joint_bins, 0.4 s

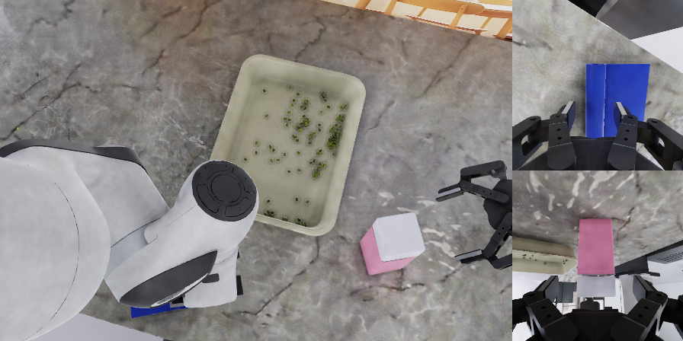R joints 0 32 -17 -111 43 89 -23, 462 -194 121, -41 73 -54, -87 -49 1, 85. L joints -21 0 6 -165 23 153 70, 293 160 46, -12 21 -97, -47 85 24, 46. Camera 173 3 871, 35 12 -93, 33 -95 0

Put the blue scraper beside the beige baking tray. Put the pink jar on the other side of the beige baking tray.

133 130 134 115 135 144 123 255 129 139 130 129 136 139 122 138
